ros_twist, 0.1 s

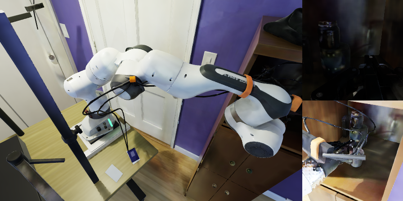R 702 495 402, -5 100 -4, 100 5 -1, 5. Camera 661 -224 811, -53 52 -67, 70 71 0

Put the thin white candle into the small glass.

twist: {linear: {x: 0.018, y: 0.026, z: -0.035}, angular: {x: 0.08, y: -0.02, z: 0.01}}
gripper: {position: 0.000}
